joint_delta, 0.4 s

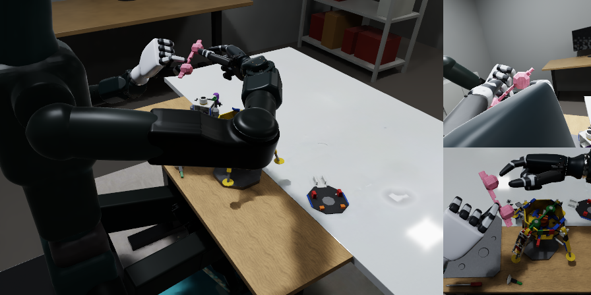R joints -78 -38 62 12 63 3 30, 430 55 380, -39 91 14, 89 41 -21, 41, tips -28 49 215, -21 106 209, -28 67 143, -46 80 131, -69 90 130. L joints -21 35 -25 -23 95 4 41, 383 73 350, 64 -76 13, -40 -20 89, 4, tips 10 82 216, 3 109 212, 16 74 153, 34 84 140, 58 94 142. Camera -34 -789 747, 42 69 -58, 85 -52 -1

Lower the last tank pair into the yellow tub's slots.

R594439473480502427484508t500501500i500500500m500500500 L453520532454400460396496t500500500
